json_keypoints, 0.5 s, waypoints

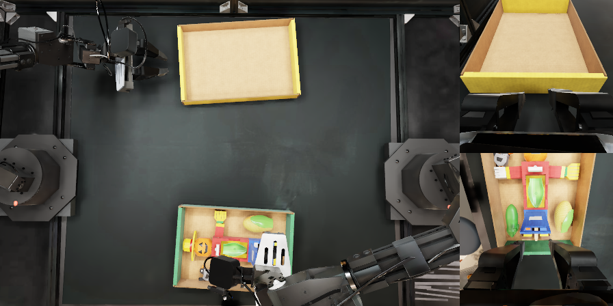R -171 -80 122, 0 0 -100, 100 -6 0, 34. L 273 166 46, 6 -86 -51, -100 -8 1, 24. Camera 1 3 847, 7 0 -100, 1 -100 0
{"right": {"points": [-171.4, -80.8, 242.1, -198.3, -78.5, 122.1, -144.0, -82.0, 122.2]}, "left": {"points": [265.7, 269.3, 106.7, 250.8, 164.4, 46.2, 295.0, 167.7, 45.8]}}

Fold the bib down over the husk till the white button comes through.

{"right": {"points": [-168.7, -23.7, 240.3, -194.9, -22.1, 120.2, -141.6, -25.6, 120.5]}, "left": {"points": [265.6, 269.0, 107.2, 250.9, 164.1, 46.7, 294.2, 167.3, 46.3]}}
